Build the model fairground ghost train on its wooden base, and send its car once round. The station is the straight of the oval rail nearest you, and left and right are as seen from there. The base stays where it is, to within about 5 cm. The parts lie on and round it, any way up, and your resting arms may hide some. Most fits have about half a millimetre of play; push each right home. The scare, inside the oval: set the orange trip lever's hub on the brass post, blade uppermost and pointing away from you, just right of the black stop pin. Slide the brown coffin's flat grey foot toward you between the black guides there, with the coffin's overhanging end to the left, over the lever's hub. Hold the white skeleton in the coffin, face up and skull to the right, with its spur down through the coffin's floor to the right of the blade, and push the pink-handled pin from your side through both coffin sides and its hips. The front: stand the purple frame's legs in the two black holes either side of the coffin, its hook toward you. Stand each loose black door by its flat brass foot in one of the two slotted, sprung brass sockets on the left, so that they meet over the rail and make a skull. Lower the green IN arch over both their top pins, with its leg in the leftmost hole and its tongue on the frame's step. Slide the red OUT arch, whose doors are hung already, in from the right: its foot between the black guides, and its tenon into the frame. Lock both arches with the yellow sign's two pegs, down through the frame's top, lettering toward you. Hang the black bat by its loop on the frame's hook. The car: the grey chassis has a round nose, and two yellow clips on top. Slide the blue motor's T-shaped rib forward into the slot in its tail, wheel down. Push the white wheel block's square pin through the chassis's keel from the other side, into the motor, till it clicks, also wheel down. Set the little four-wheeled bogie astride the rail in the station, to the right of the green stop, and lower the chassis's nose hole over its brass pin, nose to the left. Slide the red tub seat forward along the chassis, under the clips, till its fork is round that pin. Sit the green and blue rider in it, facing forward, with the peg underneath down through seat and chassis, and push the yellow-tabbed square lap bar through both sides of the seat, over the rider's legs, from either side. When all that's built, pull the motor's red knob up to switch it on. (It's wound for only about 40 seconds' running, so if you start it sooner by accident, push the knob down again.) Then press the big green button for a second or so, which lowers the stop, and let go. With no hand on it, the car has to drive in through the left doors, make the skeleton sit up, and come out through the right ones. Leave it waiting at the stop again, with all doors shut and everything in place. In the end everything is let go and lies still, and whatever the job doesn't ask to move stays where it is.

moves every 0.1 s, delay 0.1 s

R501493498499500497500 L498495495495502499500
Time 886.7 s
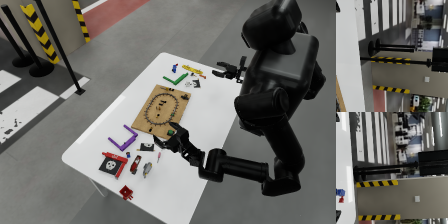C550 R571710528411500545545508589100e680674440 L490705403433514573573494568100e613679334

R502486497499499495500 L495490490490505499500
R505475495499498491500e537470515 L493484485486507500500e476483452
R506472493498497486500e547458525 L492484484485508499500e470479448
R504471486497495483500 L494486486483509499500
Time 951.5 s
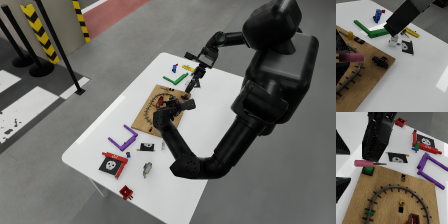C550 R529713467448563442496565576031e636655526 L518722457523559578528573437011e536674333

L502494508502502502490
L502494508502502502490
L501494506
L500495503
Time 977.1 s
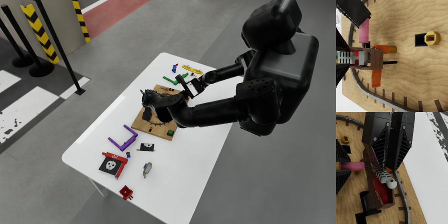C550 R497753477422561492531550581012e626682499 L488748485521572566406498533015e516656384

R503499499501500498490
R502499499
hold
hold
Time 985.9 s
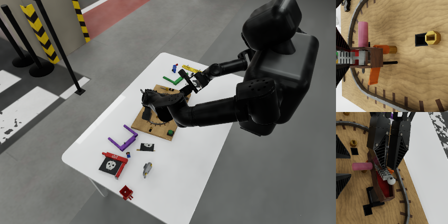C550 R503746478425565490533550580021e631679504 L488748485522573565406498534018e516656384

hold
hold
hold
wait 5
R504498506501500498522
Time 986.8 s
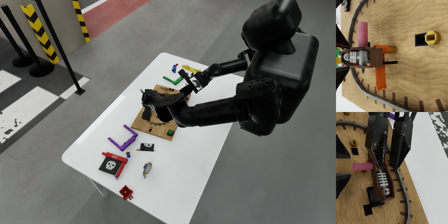C550 R503746478425565490533550580021e632679505 L488748485522573565406498534022e516656384

R508495512503499496522
R512491524505498494517
R514488531506498492507
R515489535508498491500 L499497497
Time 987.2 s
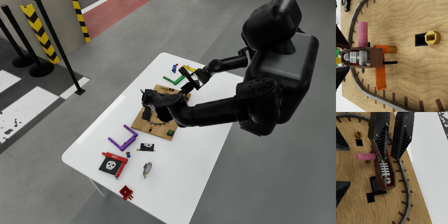C550 R508745484430571492535544583041e632676509 L488748485522573565406498534022e516656384

R515490534508498491500 L498494495
R515491532508498491500 L497492494
R516492533508498491500 L497488493
R516493533508499491500 L496485490
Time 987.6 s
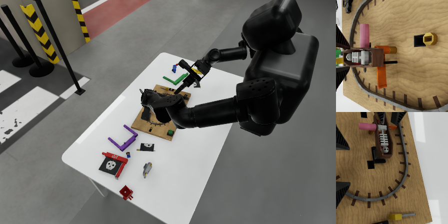C550 R516741498442582499538527589042e631669516 L487745483522573565406498534022e514654380

R516495533509499491500e496491508 L496484490
R516496533509499491500 L499484494
R517497534509500491500 L501483497
R515497533508501492500 L500484498
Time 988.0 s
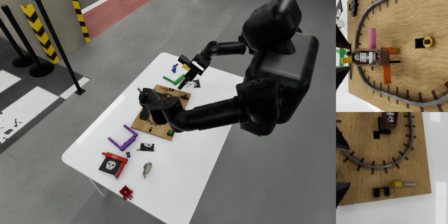C550 R522740509452588508539513591042e629666519 L486740479522573565406498534022e511651375

R516500532508501491500 L500490499
R518502533509500490500 L500496501
R517502531509500491500 L500499501
R517502531509501492500 L500499501
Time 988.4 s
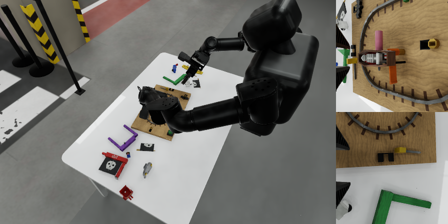C550 R530740524465591521540494591042e627662521 L486737479522573565406497534022e510649373

R518504532510501491500
R517505531509502491500 L500499502
R516506530509502492500
R517507531509502491500
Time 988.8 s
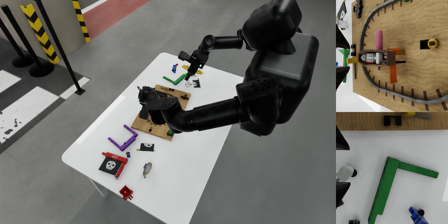C550 R537742536477591534541478589042e624661522 L486737479522573565406498534022e510649373

R517507529509502491500
R516508529509502492500e493504496
R518510530509502492500
R518511529508503492500
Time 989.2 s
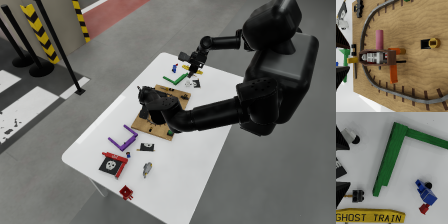C550 R543745547487588545539463584042e622661521 L486737479522573565406498534022e510649373

R511506517505502495500
R507505513504501496500
R508506515505501496500
R510507515504502496500
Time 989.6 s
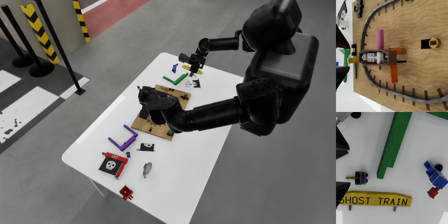C550 R548748556496584553538452579042e619662520 L486737479522573565406498534022e510649373

R508506512503502497500
R504504510503501498500
R502505507
R500505505
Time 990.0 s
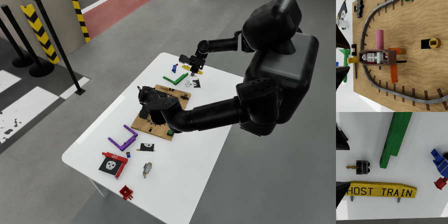C550 R550750559499583556538448577042e618662520 L486737479522573565406498534022e510649373

R501505506
R500505505501501499500
R501505506
R500505505
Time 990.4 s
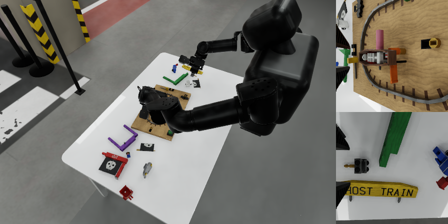C550 R551752561500582557538447576042e617662519 L486737479522573565406498534022e510649373

R501503505
R500501502
hold
hold
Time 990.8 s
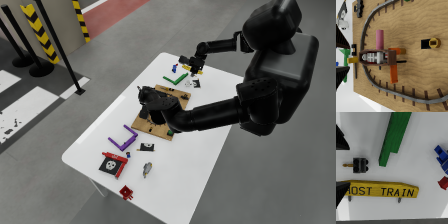C550 R551753562500582557538447576042e616662519 L486737479522573565406498534022e510649373

R499504504
R499509507
R500511508
R501511508500501499500
R501507505
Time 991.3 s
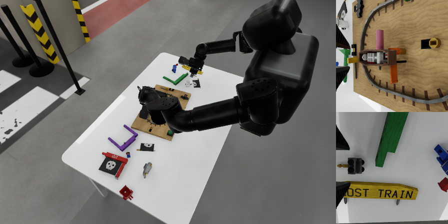C550 R550757564500582557538447576042e614662519 L486737479522573565406498534022e510649373

R500505504
R500506505
R500507505
R501506505
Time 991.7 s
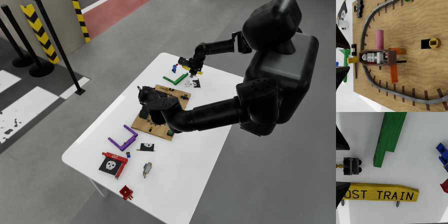C550 R551760566501582557538447576042e612662518 L486737479522573565406498534022e510649373

R500504503
R501504504
R500505504
R500505504
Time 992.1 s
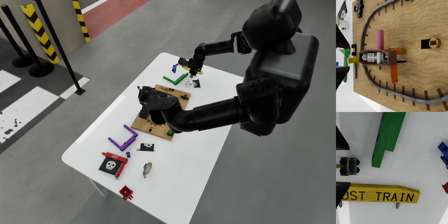C550 R551762568501582557538447576042e611663517 L486737479522573565406498534022e510649373

R500502502
hold
R500500500500500500460
R500500500500500500460
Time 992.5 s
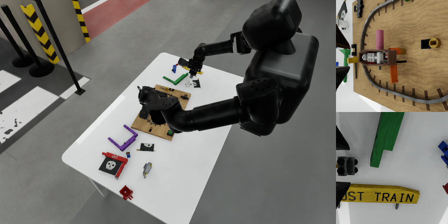C550 R550763568501582557538447576038e610663517 L486737479522573565406498534022e510649373

R500500500500500500468
R500500500500500500476
R500500500500500500476
R500500500500500500476
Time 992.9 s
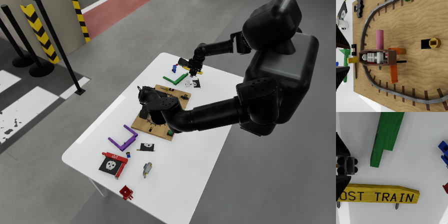C550 R551763568501582557538447576026e610662517 L486737479522573565406498534022e510649372

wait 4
R500494500 L502497494
R500488500 L504495488501499499500
R499477496499500501490 L505493482501498498500
R497471491 L507491480501498497500
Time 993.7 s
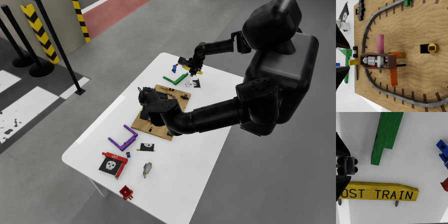C550 R551759568501582557538447576026e612662518 L488736476522572566406498533022e509649368

R493473482496501503490 L510489477502497496500
R491479474494502505490 L510488474503497496500
R491480472494502505490 L511489473503497496500
R491481471493502505490 L513488473504496495500
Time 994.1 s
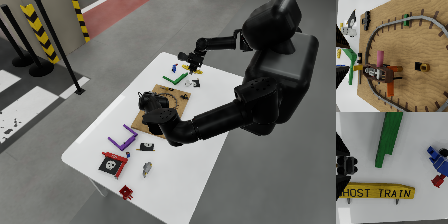C550 R548748558498586550543455578026e617661520 L492731465523568570404503529022e509646353

R490482470492502506490 L515486472504495493500
R491482472492503506490 L515487470504495493500
R491483471492503506490 L515487472505495493500
R491483470491503506490 L515488472505494492500
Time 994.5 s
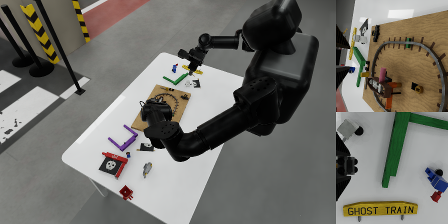C550 R544742546494591541548467581026e620662521 L497726456524562575403510523022e512645340

R491483470491503507490 L515488472505493492500
R491483471491504507490 L515489475506493492500
R491484469491504507490 L515491478506494491500
R490485469491503507490e511493506 L514493479505494491500
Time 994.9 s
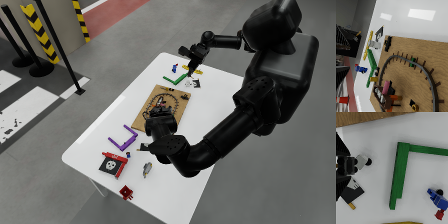C550 R540736533487595528555483582026e624662521 L503721445523552582403520514022e517643326

R491486469490503507490e511490508 L513493482505493491500
R491486470491503507490 L513494485506493491500
R491487469491503507490 L514496486505494491500
R491489467490503507490 L513499488505494491500
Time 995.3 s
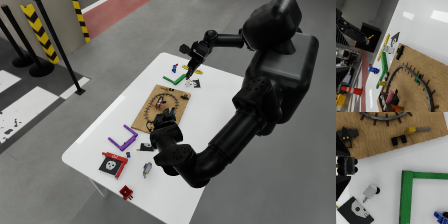C550 R536729518477597513560503580026e628661523 L508717439520541589406532507022e522642318

R490488468489504508490e511496503 L513499491505493491500
R491489469490504507490e510494505 L513501492504493491500
R493490471491503506490 L512501494505494491500
R491490466490503507490 L510501496505493491500
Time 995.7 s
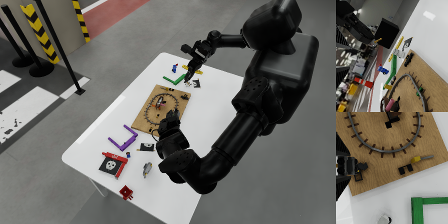C550 R533725507469595502563519575026e631661523 L512716437516532593409542501022e525642315

R492491468490503507490 L510503496505494491500
R491492466490503507490 L510503497505494491500
R490492465490504507490 L509504499505494491500
R490492464490503507490 L510504500505494491500
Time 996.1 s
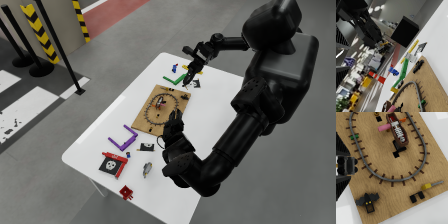C550 R529722493460591490564536568026e634663521 L515716436510522597415553497022e527644314

R490493465490503507490 L511504502505494491500
R490494465490503507490 L512505504505494491500
R491495465491503507490 L512505505505494491500
R495497479495502504490 L509505502502496494500
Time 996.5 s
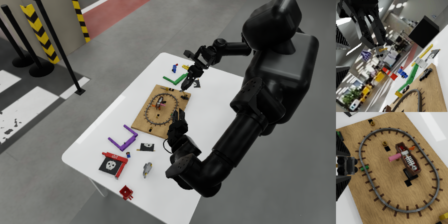C550 R525719479451584480563551558026e637668517 L518716438503513599423563494022e529649315

R496497481495501503490 L508506507502497495500e506513503
R493497481495502503490 L506506512503497495500e505517506
R494498479495501503490 L507506513503497496500
R496498483496501503490 L504505510502497497500
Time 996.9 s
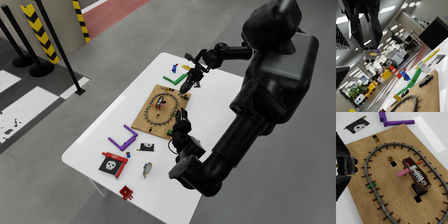C550 R522718471446580475562558553026e637672513 L521718442499509600428569493022e530654317

R498499489498501502490 L503504507501498497500
R498499490498501501490 L501502507
R497499491 L500501507
R498500491498500501490 L500501508
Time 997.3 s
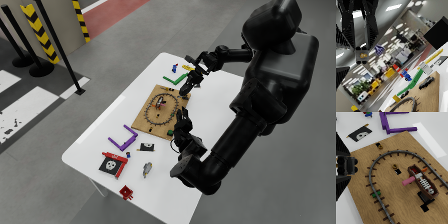C550 R521718467444578473561561550026e638674511 L522720445497507600430571493022e531658319

R498500492 L500501507
R498500493499500502490 L500501508
R498500492498501502490 L500501508
R499500495 L500500505
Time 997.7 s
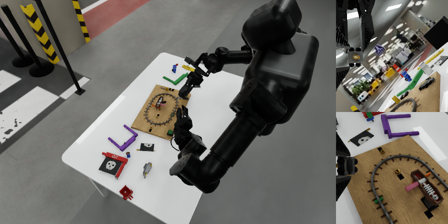C550 R520718463442576471560564548026e637675509 L522720448497507600430571492022e530659321

R500500498
hold
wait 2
L500501505
L500501510
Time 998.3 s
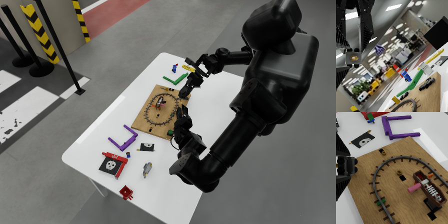C550 R520718463442576471560564547026e638676509 L522720449497508600430571492022e530660322

L500501512
L499501512
L500501511
L500500510
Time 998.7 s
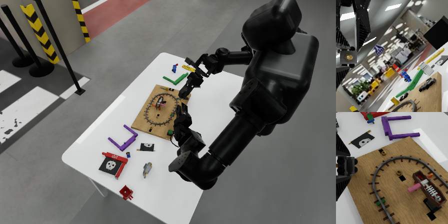C550 R520718463442576471560564547026e638676509 L522721454497508600430571492022e529662325

L500500508
L499500508
L499501506
L500501506
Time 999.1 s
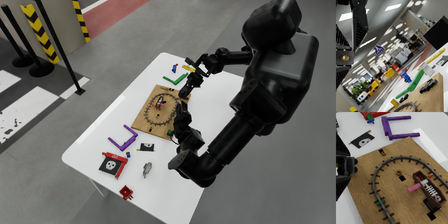C550 R520718463442576471560564547026e638676509 L522721457497507600430571493022e529663327

L500501507
L500500506
L499500503
hold
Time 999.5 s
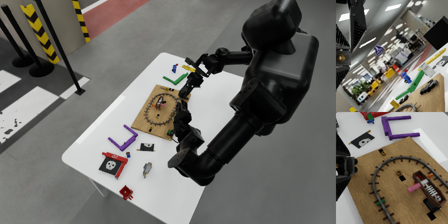C550 R520718463442576471560564547026e638676509 L522721459497507600430571493022e529664328

L500500500500500500477
L500500500500500500477
L500500500500500500484
L500500500500500500495
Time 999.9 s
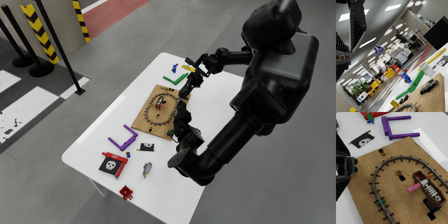C550 R520718463442576471560564547026e638676509 L522721459497507600430571493006e529664329

L500500500500500500495
L500500500500500500495
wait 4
R500500499500500500514
R500500499500500500512
R500500500500500500510
R500500500500500500505
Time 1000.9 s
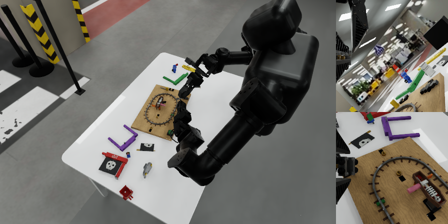C550 R520718463442576471560564547036e638676509 L522721459497508600430571493006e529664329

hold
hold
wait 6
L498505502497496493495
L496510504495492487495
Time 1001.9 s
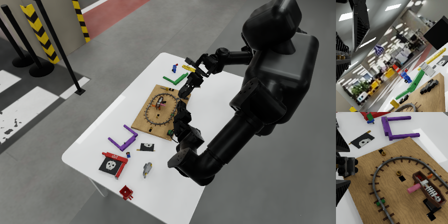C550 R520718463442576471560564547037e638676509 L521722459495510599433573489006e529664329

L498509505494492485495
L499508505494492484495
R503496502 L498506505494492485495
R507491503 L499507505494492485495
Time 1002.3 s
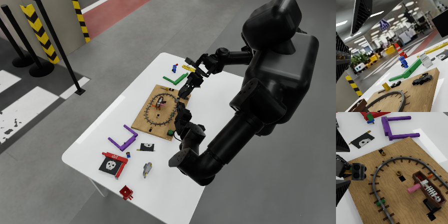C550 R520717463442576471560564547037e638675509 L519726460487520597451584476006e529665329

R510486506 L499506505494492485495
R512484507 L499506505495492485495
R515493509504497500500 L499506505495491485495
R517503509507493501500 L499506505494491484495
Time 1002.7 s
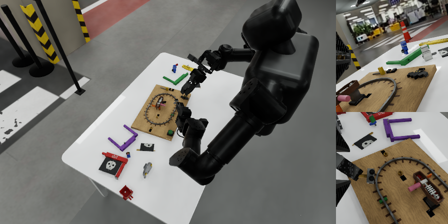C550 R525712465442576471559563550037e642672512 L518731462480534592478590462006e529665330

R515514507510489501500 L498505505494492485495
R512521506512487501500 L497504505494492485495
R509524505513487501500 L498504505494491485495e505507504
R508523505513487500500 L497503505495491485495e505508504
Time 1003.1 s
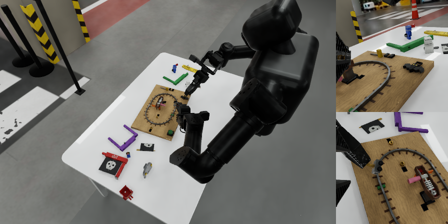C550 R531720468445579474548555569037e643668516 L517734463478547585504588452006e529667332

R508522504512486500500 L498505504495491485495
R508522505512486501500 L496505504494491486495
R509524506513487501500 L497505505494491485495
R510526504513487500500 L497504505494491485495
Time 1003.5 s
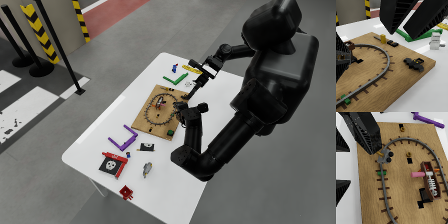C550 R534729470448583479532542585037e641667517 L517737464479560577530579447006e530670335

R509524503510488500500 L497504504494491485495
R508522503508490500500 L497504504495491485495
R505512503505495500500 L496505505495491485495
R502504501 L495506504494491485495
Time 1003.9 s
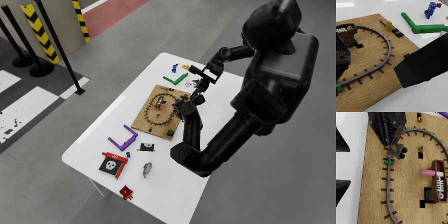C550 R537737471450585482520532593037e640667517 L516739465484569570551567446006e530672339

L495506504494491485495
L494505504494491486495
L495506504494491486495
L495506505494491485495
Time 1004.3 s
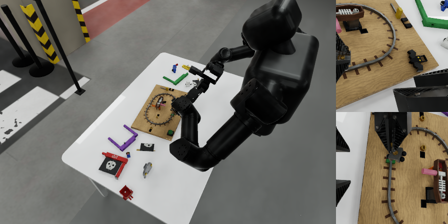C550 R537737471450585482520531593037e640667518 L516743467494579561572546448006e530675346

L494507505494491485495
L493507505494491485495e504508521
L494508504493491485495e504507522
L495508504493490485495
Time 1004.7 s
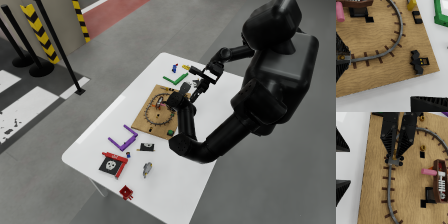C550 R537737471450585482519531593037e640667518 L515746468504584554585526454006e531677353

L494509504493490485495
L494508505494491486495
L495505503497494491495
L496505502499497496495
